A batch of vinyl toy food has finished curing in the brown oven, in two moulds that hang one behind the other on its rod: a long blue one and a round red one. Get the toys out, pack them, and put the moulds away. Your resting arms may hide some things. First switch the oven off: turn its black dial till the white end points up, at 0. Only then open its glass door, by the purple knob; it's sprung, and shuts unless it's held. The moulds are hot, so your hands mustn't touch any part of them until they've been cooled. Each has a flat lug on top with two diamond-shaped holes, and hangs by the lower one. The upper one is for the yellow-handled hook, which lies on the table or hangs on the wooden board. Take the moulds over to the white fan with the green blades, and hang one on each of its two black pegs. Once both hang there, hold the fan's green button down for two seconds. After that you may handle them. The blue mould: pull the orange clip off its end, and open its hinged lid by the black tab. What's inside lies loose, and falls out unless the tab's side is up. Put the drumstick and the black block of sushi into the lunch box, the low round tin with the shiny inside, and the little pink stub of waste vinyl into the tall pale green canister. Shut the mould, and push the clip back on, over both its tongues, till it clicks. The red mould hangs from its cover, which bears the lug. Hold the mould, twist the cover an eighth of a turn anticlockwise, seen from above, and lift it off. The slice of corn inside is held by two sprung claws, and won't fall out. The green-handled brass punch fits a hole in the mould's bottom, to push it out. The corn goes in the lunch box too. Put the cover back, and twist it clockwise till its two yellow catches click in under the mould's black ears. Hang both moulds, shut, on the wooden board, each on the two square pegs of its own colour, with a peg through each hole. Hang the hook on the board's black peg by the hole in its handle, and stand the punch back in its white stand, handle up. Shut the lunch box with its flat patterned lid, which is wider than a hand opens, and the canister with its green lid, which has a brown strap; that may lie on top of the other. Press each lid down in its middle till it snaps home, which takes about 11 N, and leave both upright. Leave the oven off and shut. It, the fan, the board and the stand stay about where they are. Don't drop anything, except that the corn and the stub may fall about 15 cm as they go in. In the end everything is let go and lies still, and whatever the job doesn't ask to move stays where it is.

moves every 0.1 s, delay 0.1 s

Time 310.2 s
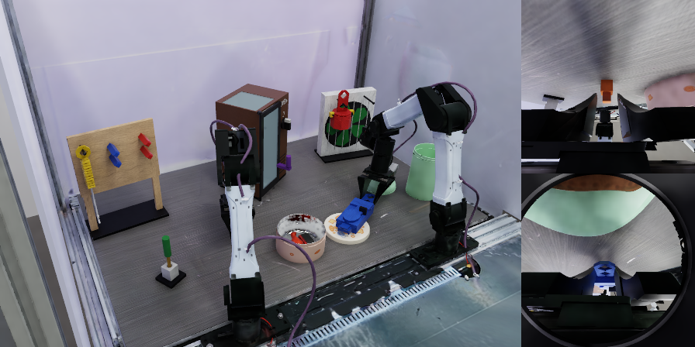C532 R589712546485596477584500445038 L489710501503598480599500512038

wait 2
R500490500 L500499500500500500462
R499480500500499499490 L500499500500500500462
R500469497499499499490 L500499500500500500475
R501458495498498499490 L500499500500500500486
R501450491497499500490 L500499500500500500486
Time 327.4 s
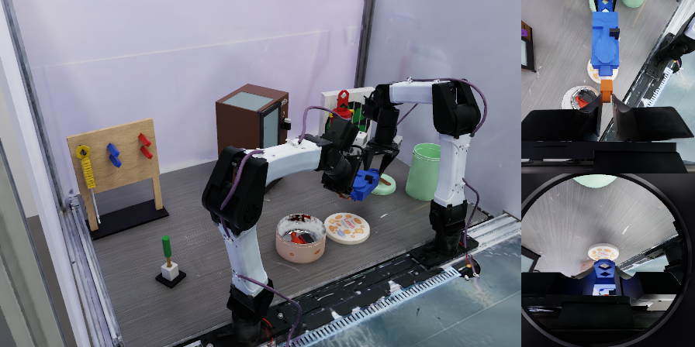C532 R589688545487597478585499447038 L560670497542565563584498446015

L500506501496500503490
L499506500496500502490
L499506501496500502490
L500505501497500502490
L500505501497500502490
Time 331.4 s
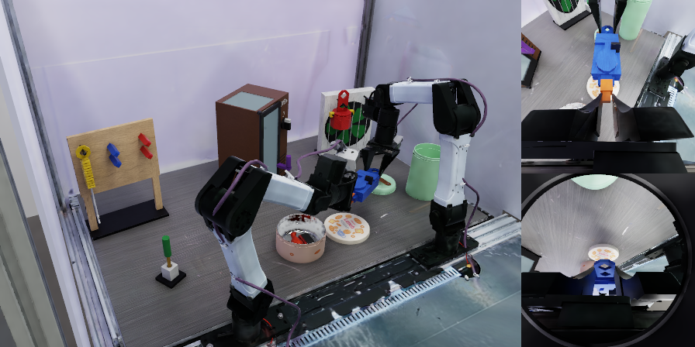C532 R589688546487597478584499446038 L562677502550535579585498447015

L500503498
L500503498
L500503498
L500503498
L500503498
L500503498
L500504498
L500504497
R501501502 L500504497
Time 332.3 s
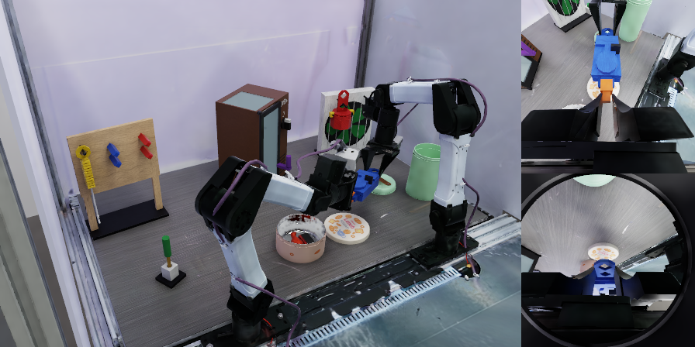C532 R589687545486596477584499446038 L562677502551534579585498447015

L500504497
L499504498
L499504498
L499504498
L499504498
L499503498
L499503499
L499503499
L499503499
L499502499
L500502499
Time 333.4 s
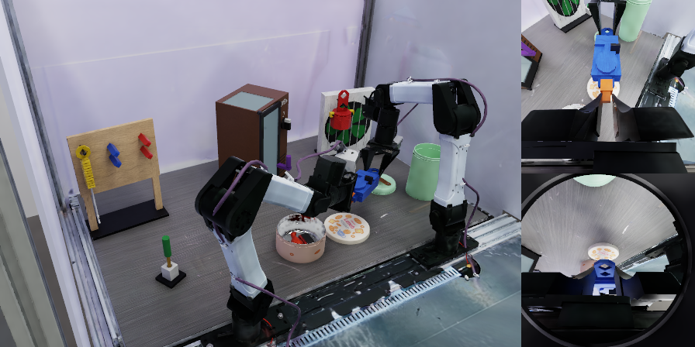C532 R589687545486596477584499446038 L562677502551533579584499446015

hold
hold
hold
hold
hold
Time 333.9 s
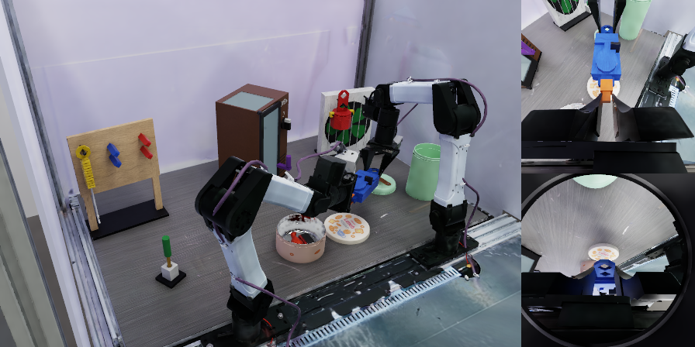C532 R589688546486597478584500446038 L562678502551535579584499446015

hold
L500498500
L501498501
R500503495498501499490 L501499502502500499490
R500506491497502499490 L502500503503500498490
R499506490497502499490 L503500505504501498490
R499505489497503499490 L504500507505501498490
R497502489498502499490 L506497510506501497490
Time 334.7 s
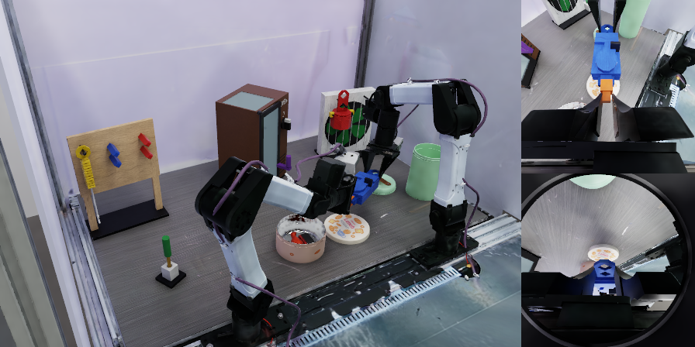C532 R590689545487597478584499446038 L562680501551535579584499446015

R495500488 L508495512507501496490
R493500488 L508494513507501496490
R492499485496502500490 L508491514508501495490
R492499483495502501490 L507492513507500496490
R491498480493502502490 L506493511506500496490
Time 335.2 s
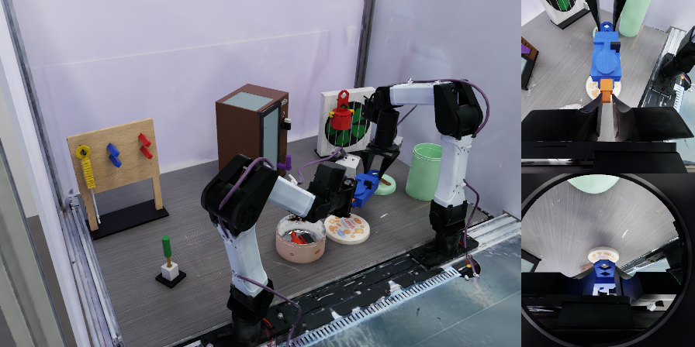C532 R590690545489598482584500446038 L563683503551534579584500445015

R491494482494500503490 L507487511506500495490
R490490485494499503490 L508482511506500494490
R490490484494500503490 L508481511506500494490
R490490484494500503490 L508481511506500494490
R490490484494500503490 L508481511506500494490
R490490484494500503490 L508481511506500494490
R494492488493500503490 L505485506505500495490
R499495492492501502490 L501490501504499496490
R501495496492501502490 L499490498504499497490
R504496500492501502490 L497490495504499497490
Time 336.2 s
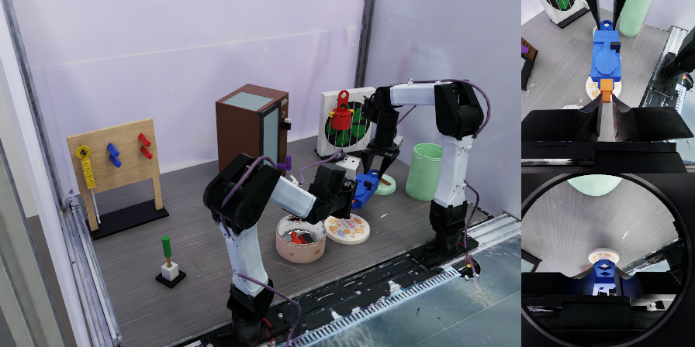C532 R590690546490598484584500446038 L563684503551534579584500445015

R503497501492501502490 L496489495504499497490
R503500503494501501490 L496492494503499498490
R498498499496499502490 L500490500503499497490
R494495494497497502490 L503487505503499497490
R494495494497497502490 L503486507503499497490
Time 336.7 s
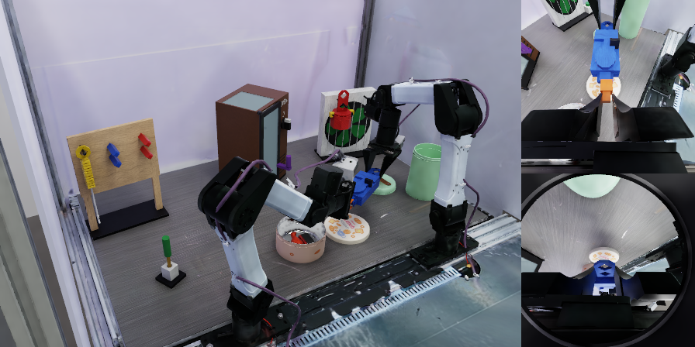C532 R591689547488598481583500444038 L562682501552532579584500445015

R495495495497497502490 L503486507503499497490
R495496495497498502490 L504486506503499497490
R495496495497498502490 L504486506503499497490
R495496495497498502490 L504486506503499497490
R495496495497498502490 L503486506503499497490
R496497495497498502490 L503488506503499497490
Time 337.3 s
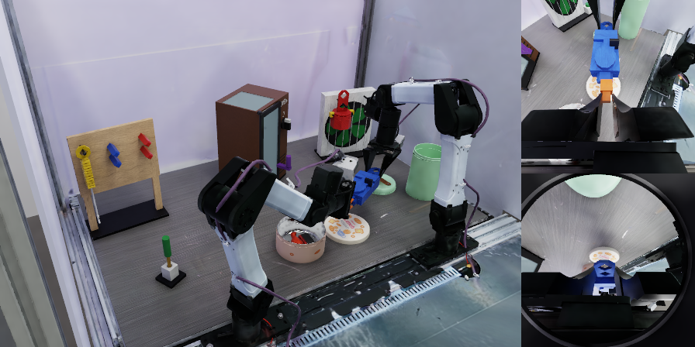C532 R590688547487597482583500445038 L562682502552531579583500445015

R497499495497498501490 L502491504502499498490
R498500494496499500490 L502492504502499498490
R498500494496499500490 L502493503502499498490
R499501494496500500490 L502493503502499498490
R499501493496500500490 L502494503502500498490
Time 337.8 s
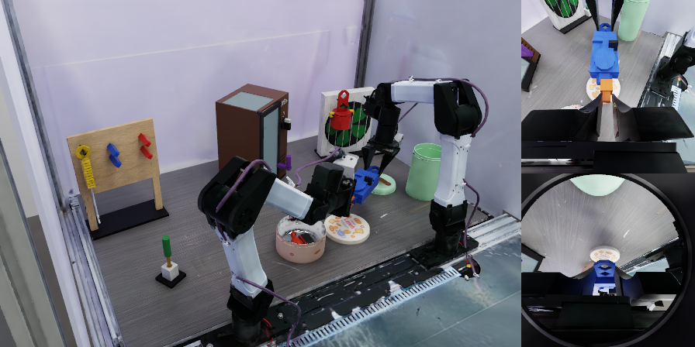C532 R590687548487597482584501446038 L562681502552531579583500445015

R500501493497500500490 L502494503502500498490
R500500493497500500490 L502494503502500498490
R500500494497500500490 L503494502502500498490
R499503490496501500490 L504491506504501497490
R499506486494502499490 L505488509506501496490
R497506484494503499490 L506487513508501496490
R495506481494503500490 L507485516509500495490
R493503478494503500490 L507482519510500495490
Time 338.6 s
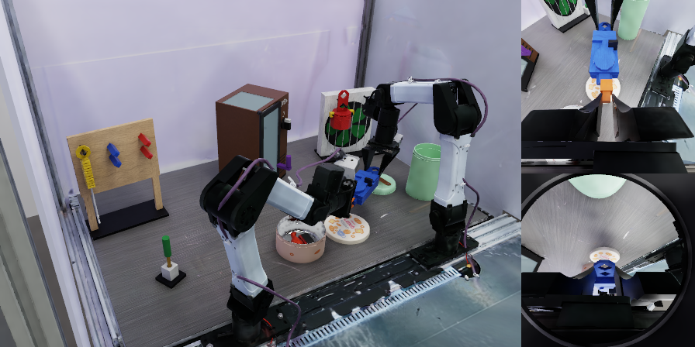C532 R590689548488598483585501447038 L563682502553532579583500445015

R491501475493503501490 L507478522512500493490
R490497471492504502490 L508474523513500492490
R489495468490504502490 L509471525514499491490
R489492466489504503490 L508469524514499491490
R488491464489503504490 L507466524515499491490
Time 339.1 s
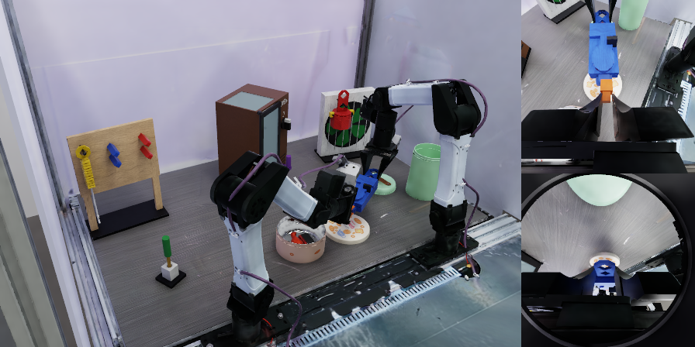C532 R590691549491599487585501448038 L564690504552537577582501443015

R489488467489503505490 L507462521515498490490
R491486471490503505490 L507459518515498489490
R492487472489503505490 L508455518515498489490
R492488472489503505490 L507455518516498489490
R492488472489503505490 L508455518516498488490
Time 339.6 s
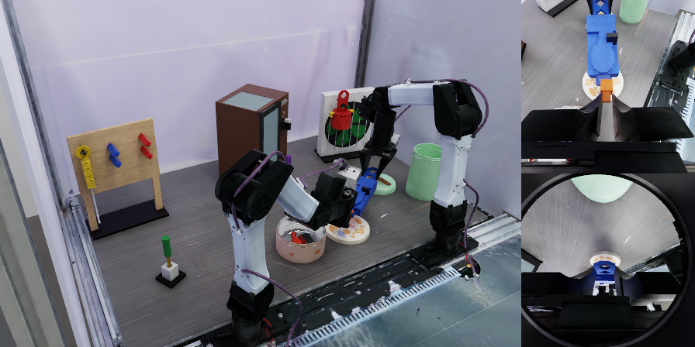C532 R589691548491599488586502448038 L564693504552539576582502443015

R492488472489503504490 L507455518516498488490
R497489477489503504490 L505459513515498489490
R501491482488503503490 L502463507514498490490
R505491487488503503490 L499464503513498490490
R507492491488503503490 L496465499513498491490
R506495493489503503490 L494467497512498491490
R504498495492503502490 L494471497511498492490
R500496495496501502490 L496474503510497493490
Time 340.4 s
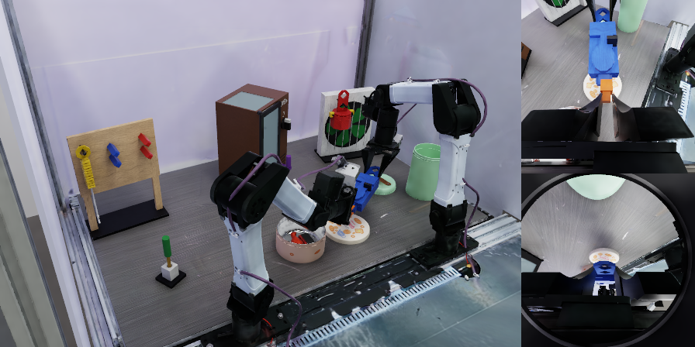C532 R590689548489598481584499446038 L564688503554533578582501443015

R497495494498500502490 L498474507510497494490
R498495494 L498475508509496494490
R498496494 L498475508509497494490
R498496494 L498475508509497494490
R498496494 L498476508509497494490
R498496494 L499475507509497494490
R498496494 L499475507509497494490
R498496494 L499476507509497494490
R498496494 L499475507509497494490
R498496494 L499476506509497494490
R498496494 L499477506509497494490
R498496494 L498479504509497493490
R498496494 L497480504509497493490
R498496494 L496483502509497492490
R498496494 L495485501510497492490
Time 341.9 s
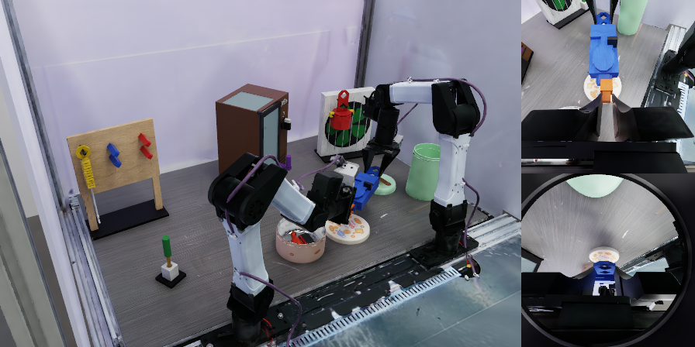C532 R590689547488597480584499446038 L563688503554532578582501443015

R498496494 L495487500509497492490
R499496495 L495488499508497493490
R499496495 L494491498507497493490
R499497495 L493493497507497494490
R499497496 L493495497506497494490
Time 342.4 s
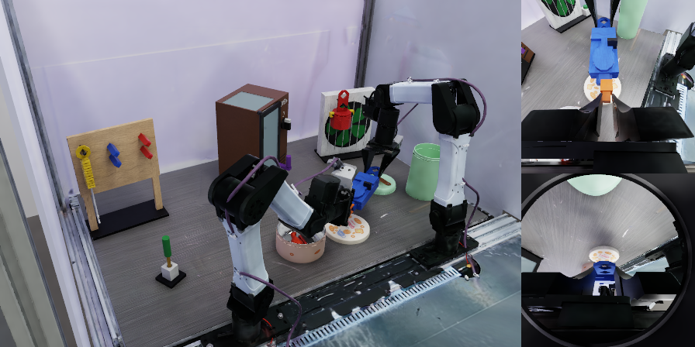C532 R590688547488597479584499446038 L563687502555526579582500443015

R499497496 L493496497505497495490
R500497497 L494497498504497496490
R500497497 L494497498503497496490
R500498498 L494497499503497497490
R500498498 L494497499503497497490
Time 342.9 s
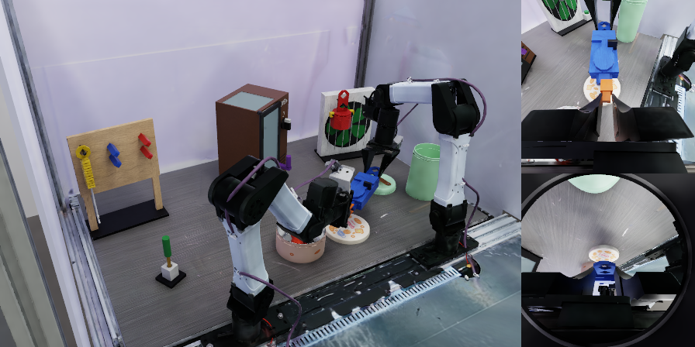C532 R590688546487597479584499446038 L563687502555523580582499443015

R500498498 L494497499503497497490
R500498498 L494497499503497497490
R500498498 L494497499503497498490
R500498498 L494497500503497498490
R500498498 L494498499503497498490
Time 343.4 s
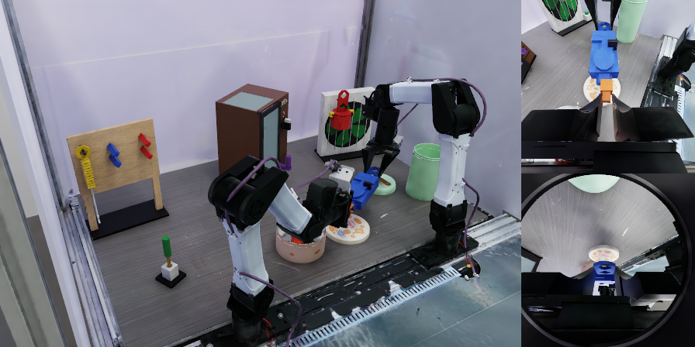C532 R590688546487597478584499446038 L562687502555522580583499444015

R500498498 L494498499503497498490
R500498498 L493498498503497498490
R500498498 L493498498503497498490
R500498498 L492498497502498498490
R500498498 L492498497502498498490
R500498499 L492498497502498498490
R500498499 L493498496502498498490
R500498499 L494499496502498498490
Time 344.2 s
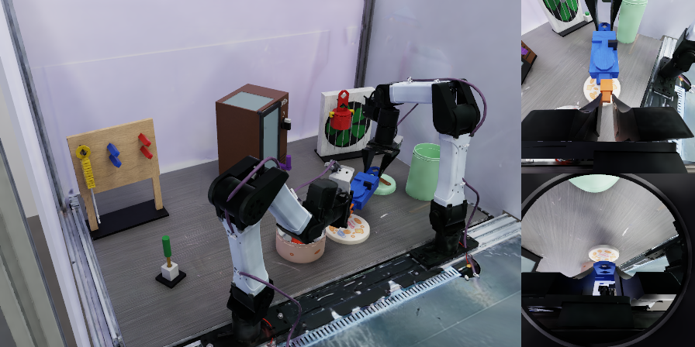C532 R590688546487597478584499446038 L562687501555522581583499444015

R500498499 L493498496502498498490
R500498499 L493499497502498498490
L493499497
L495500498
R502501501 L496502499
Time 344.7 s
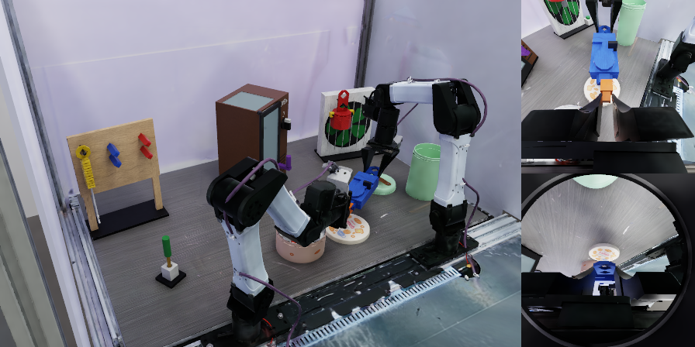C532 R589687546486597478584500446038 L562686501556519581583498444015

R503502502 L497503500
R503502502 L498504500
R503502502 L498504500
R503502502 L498504500
R502502502 L498504500
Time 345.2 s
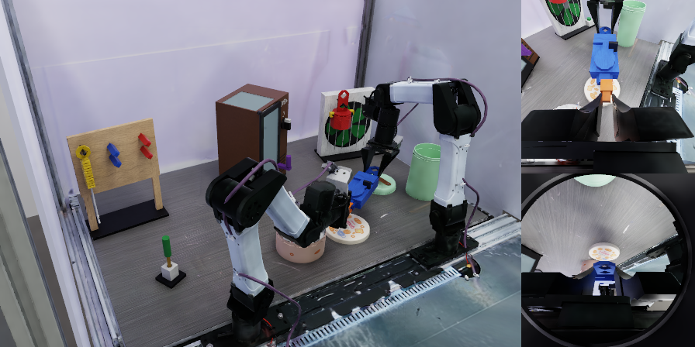C532 R589687545486596478584500446038 L561685500555518582583498445015

R502502502 L498504500
R502502502 L498504500
R502502502 L499504500
R502502502 L499503500
R502502502 L499503500
R502502502 L499503499
R502502502 L499503499
R501501504 L501503498
R500501505 L501503498
R500501505 L501503498
R500501505 L501503498
R500501505 L501503498
R500501505 L501503498
R500501505 L501503499
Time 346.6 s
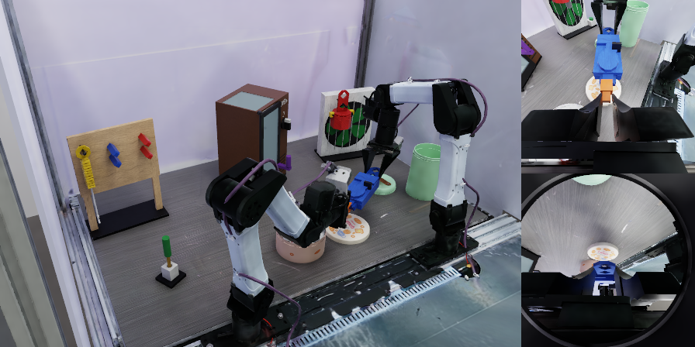C532 R589687545487596477584498446038 L561686501554518583584498446015

R500500504 L500502499
R499500504
R499500503 L501501499
R499499502 L502500499
R499499502
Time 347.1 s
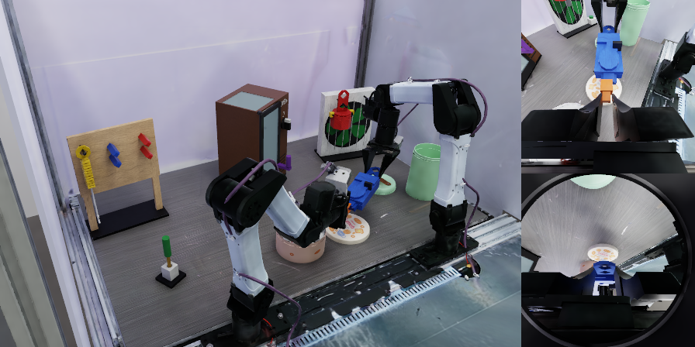C532 R590688545487597478584499446038 L560686501553519582584498446015

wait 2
L501500499
L502500499
L502500498
L503499498
L503499498500501500490
L503499498
L503499498
L503499498
L503498499
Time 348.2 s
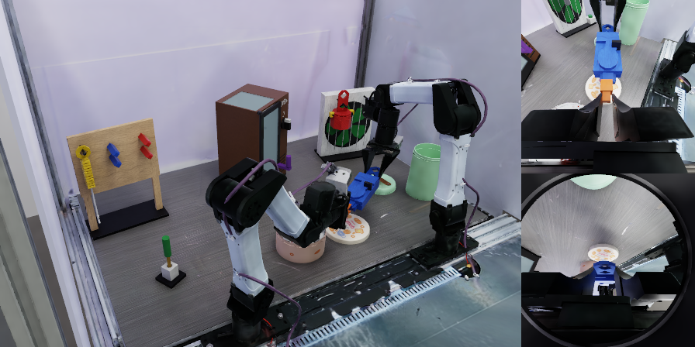C532 R590688545487597478584499446038 L561686501554519582584498446015

L503498499
L503498499
L502498499
L502498499
L501498500
hold
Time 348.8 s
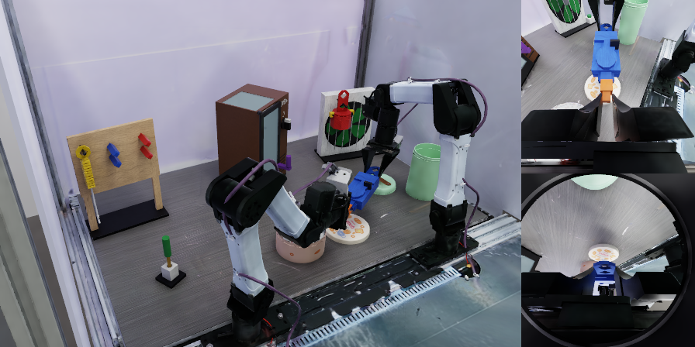C532 R589688546487597479584500446038 L561687500554520582583498445015

L500498501
L500498501
L500498501
L500498501
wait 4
L501497502
L501495504501500499490
L502495505
L502495505
L503495506
L504496506
L504497507
L504498507
L504499507
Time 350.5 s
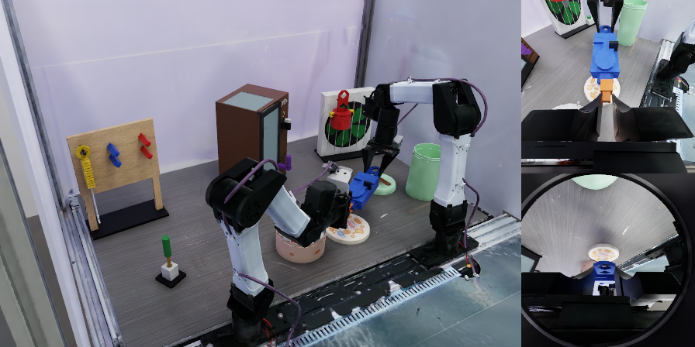C532 R589687546487597479584500446038 L562686500555519582583498445015

L504499506
L503499506
L503499505
L503498505
L503498505
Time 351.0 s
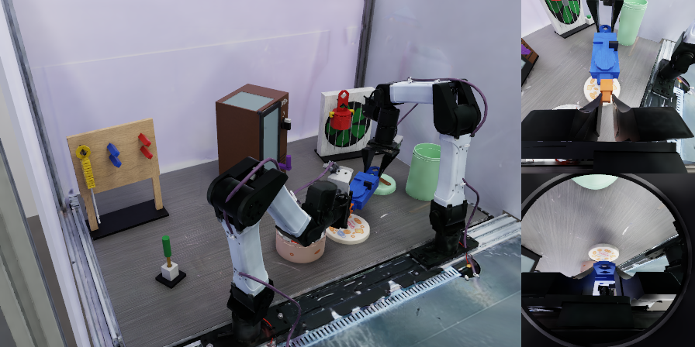C532 R589688546487597479584500446038 L562686501554520582583498445015

L502496504
L501496503
R499500498 L501495502
R499500498 L501495502
R499500498 L501495502
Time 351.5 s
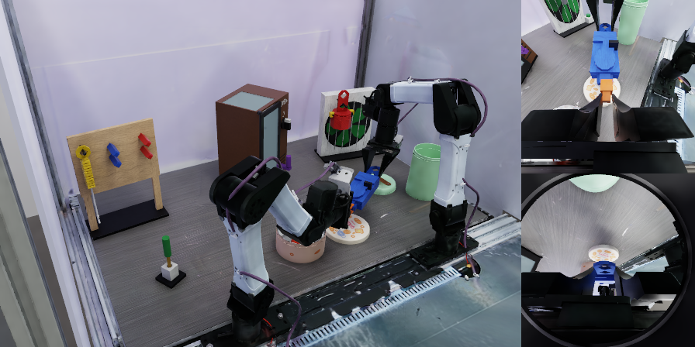C532 R590688546487597479584500446038 L563687501555520581583498445015

R499500498 L501495501
R499500498 L501495501
R499500498 L501495501
R499500498 L501495501
R499500498 L501495501
R499500498 L501496501
R499500498 L501496501
R499500498 L501496501
R499500498 L500496501
R499500498 L500496501
R499500498 L501496501
R499500498 L501496501
R499500498 L501496501
R499500498 L500496501
R499500498 L500496501
R499500498 L500497500
R499500498 L499496499
R499500498 L498497498
R499500498 L497497497501499500490
R499500498 L496497496
L496497496
R499500498 L497497495
R499500498 L497497495
L497497495
L496498496
L497498496
L497498496
L497497495
L497498496
L497498496
L497499497
L497499497
L497499497
L497499497
L497499497
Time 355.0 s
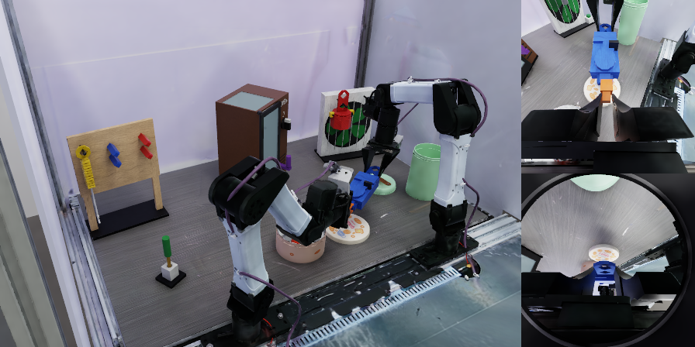C532 R590688546487597479584500446038 L562687501555520581583498445015

L497499497
L497499497
L497499497
L497499497
L497499496
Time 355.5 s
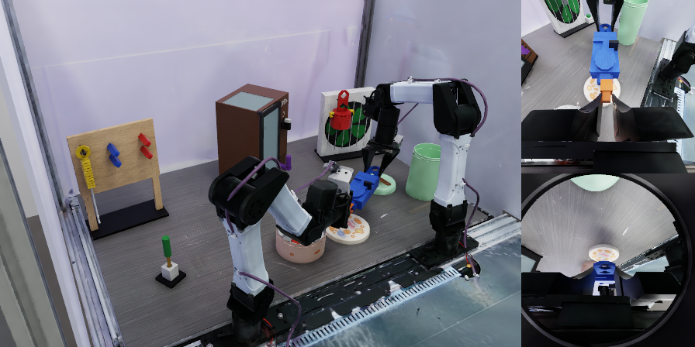C532 R590688546487597479584500446038 L562687501555520581583498445015

L497499496
L497499496
L497499497
L497499497
L497499497
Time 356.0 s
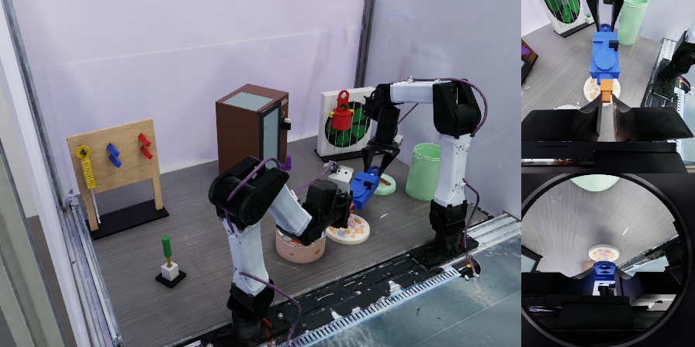C532 R590688546487597479584500446038 L562687501555520581583498445015

L497499496
L497499496
L497499497
L497499497
L497499497
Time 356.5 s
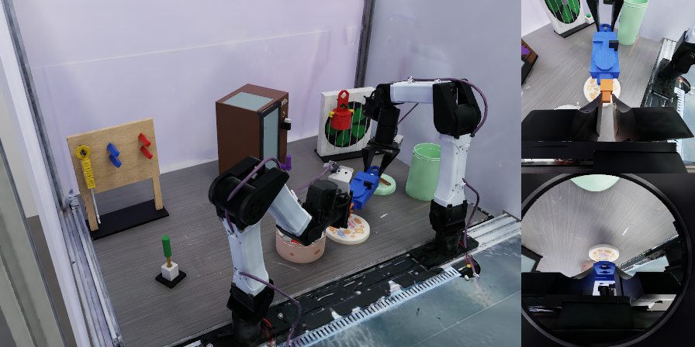C532 R590688546487597479584500446038 L562686501554520581583498445015

L497499496
L497499496
L496499496
L496499495
L496499495
L496500494
L496500495
L496501495
L496501495
L496501495
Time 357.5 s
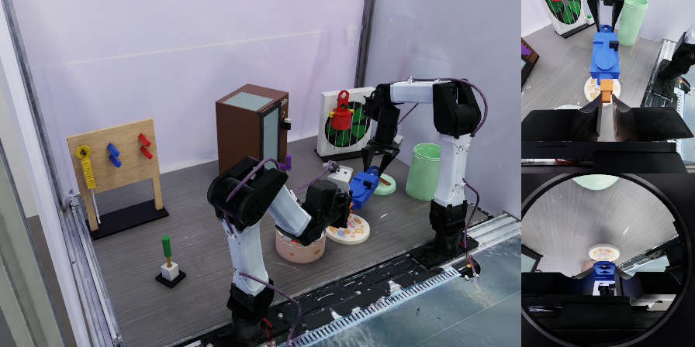C532 R589687546486597479584501446038 L562686501554519582584498445015

L496501495
R502501499 L497501496
R502501499 L497501496
R502501499 L497501496
R502501499 L497502496
R502501499 L497502496
R503501500 L498503496
R503502500 L498504497
R503502501 L499505498
R503502502 L499505499
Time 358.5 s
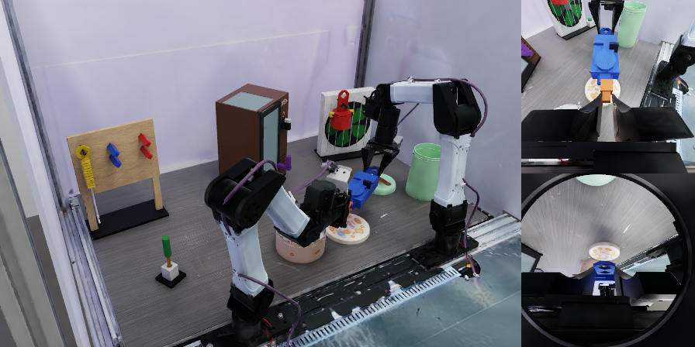C532 R589687545485596478584501446038 L561685500554518582584498445015

R503502502 L499506499
R503502502 L499506499
R503502502 L499505499
R503502502 L499505499
R503502502 L499505499
R502502502 L499505499
R501502502 L499505499
R501502502 L499505499
R501502502 L499505500
R501501502 L499504500
R501501502 L499504500
R501501502 L499504500
R501501502 L499504500
R501501502 L499504500
R501501502 L499504500
R501501502 L499504500
R501501502 L500504499
R501501502 L500503499
R501501502 L500503499
hold
R498499500
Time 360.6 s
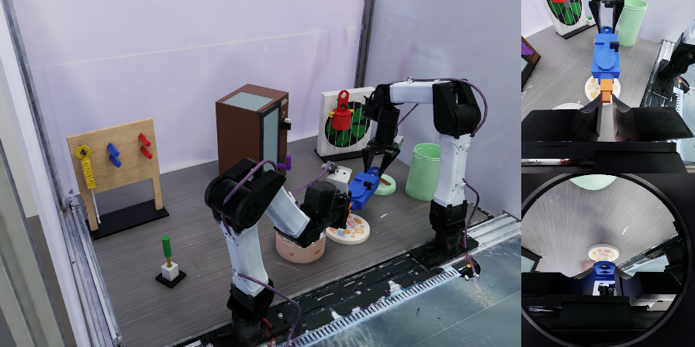C532 R590688546488597479584499446038 L561686500554518582584498445015

R497497498499500503490
R496497497498500503490
R497497497498500503490
R497497497498500503490
R498497498
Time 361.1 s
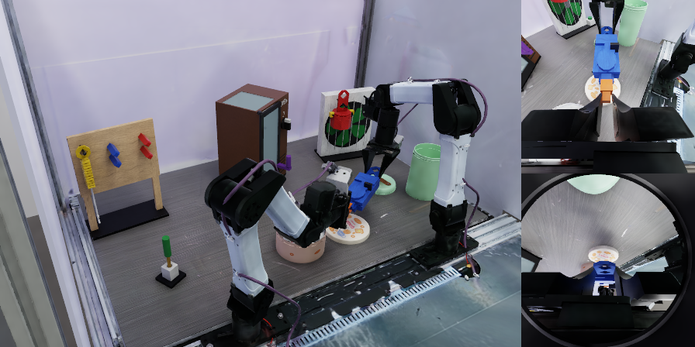C532 R590688546488597480584499446038 L561686500554518582584498445015

R499498498
R500498499
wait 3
L499501500
hold
hold
L499502500
L499502500
L498502500
L499502500
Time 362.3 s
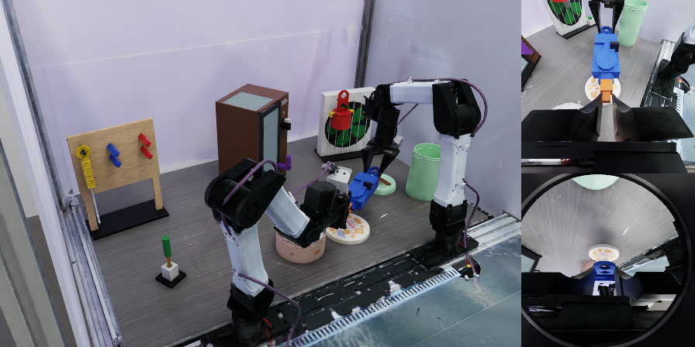C532 R589688545486597478584500446038 L561686500554519582584498445015

R499500502
R499500503
R499500503
R499500503
R499500503
R499500503
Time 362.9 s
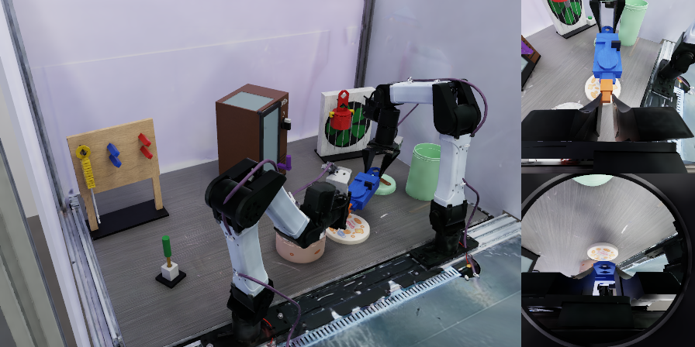C532 R590688545487596477584499446038 L561686500554518582584498445015

R499500503
R499500503
R499500503
R499500503
R499500503
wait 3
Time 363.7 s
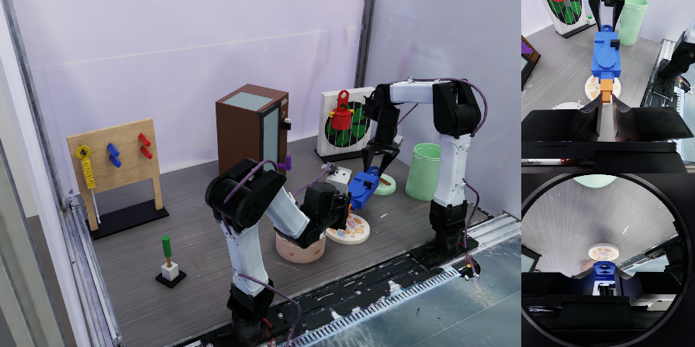C532 R589687545486597478584500446038 L561686500554519582584498445015

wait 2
L501499502
L502498503
L503498504
L503498504
L504497505
L504495505
L504493505
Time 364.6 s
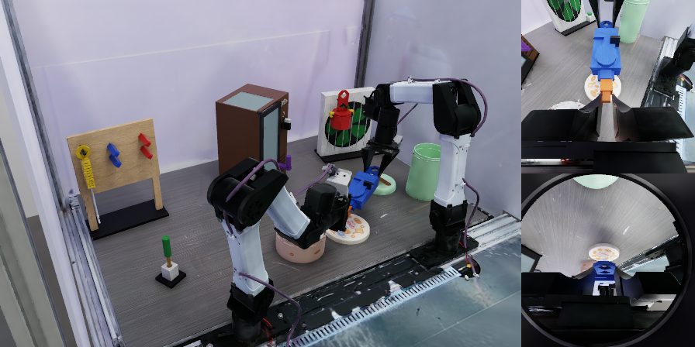C532 R589687546486597479584500446038 L561688500554520582584499445015

L504491505
L504489505
L504489505
L504490505
L504490505
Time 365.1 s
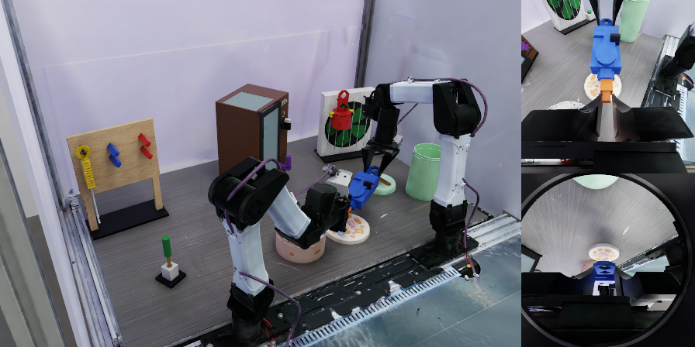C532 R589687546486597479584500446038 L561689500554521582584499445015

L503491504
R500501498 L502491503
R499501498 L502491503
R499501498 L502491502
R499500498 L502491502
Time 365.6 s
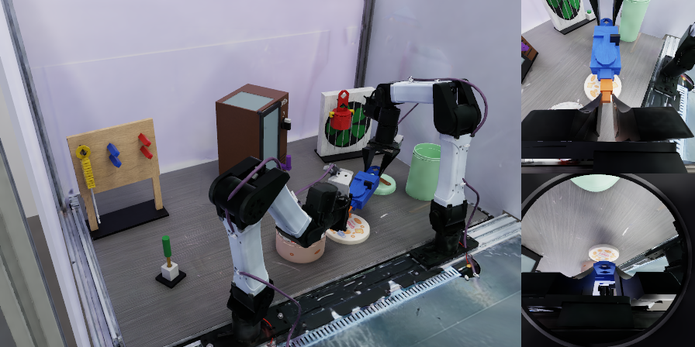C532 R590687546486597479584500446038 L561689501554522582584499445015

R499501497 L502492502
R499500498 L502492502
R499501498 L502492502
R499501498 L502492502
R499500498 L502492502
R499500498 L502492502
R499501498 L501492501
R499501498 L499493499
R499500498 L496493496
R499500498 L493493492
R499500498 L489494488
R500501498 L486496485
R502501499 L484507483
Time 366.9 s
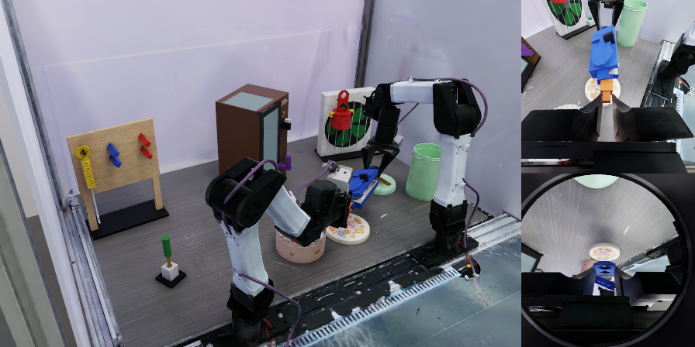C532 R589687546484596478584501446038 L561684500554517582584498445015

R503503501 L484515483497500502490
R504504503503499497490 L486520485496499503490
R505504505503500497490 L487522487496499503490
R505504505503500497490 L488523489495499503490
R505504505503500497490 L489523490495499504490
